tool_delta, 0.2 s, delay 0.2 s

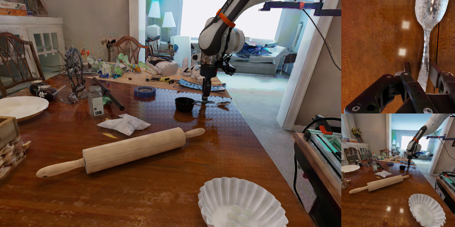R 181 321 881, 0 100 -1, -9 -1 -100, 32. Camera 339, 3 42 91, 100 -7 0

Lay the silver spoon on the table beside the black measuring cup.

R501502448500500501542
